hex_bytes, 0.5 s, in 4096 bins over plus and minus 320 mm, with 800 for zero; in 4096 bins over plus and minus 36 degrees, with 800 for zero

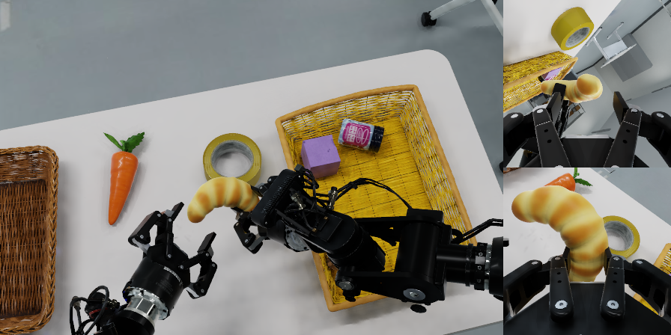R -10 955 398, -54 65 53, 59 -16 79, 40. L -89 922 348, 36 32 87, -67 -56 49, 69. Camera 1107, 0 90 43, 100 0 0

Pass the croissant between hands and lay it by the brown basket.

800800800800800800FFF7FE7FE8F480C7FF7F3AC4
